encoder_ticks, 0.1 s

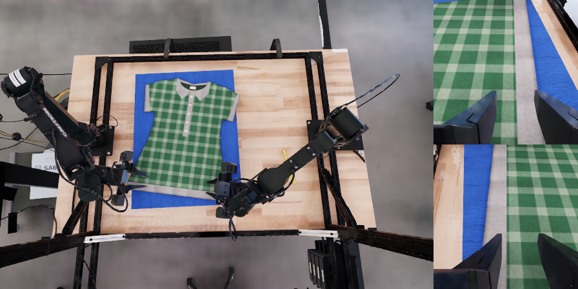R joints 36 112 74 -7 35 28, -208 2 129, 14 80 -58, 99 -14 3, 28. L joints -59 64 30 -15 -40 -37, -179 229 131, -10 -80 -59, -99 13 0, 29. Camera -273 -29 1014, 24 0 -97, -2 -100 -1
2460,3326,2889,1969,2449,2366,28,1373,2781,2390,1872,1593,1624,29

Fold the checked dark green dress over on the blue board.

2462,3367,2950,1946,2443,2385,28,1333,2803,2397,1859,1569,1604,28
